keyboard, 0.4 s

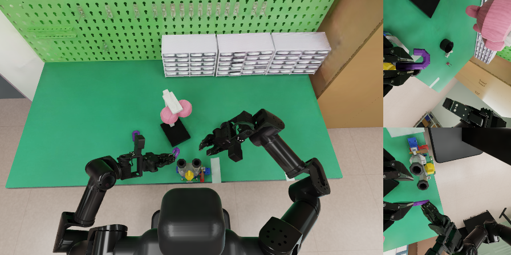R 53 927 359, -68 70 -21, -73 -64 23, 39. L -95 1007 350, 86 39 32, 50 -55 -67, 13. Camera 1248, 0 89 45, 100 0 0

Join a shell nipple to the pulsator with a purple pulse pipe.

R> x1 L> d37 r18 s14 i4 e10 l4 x13
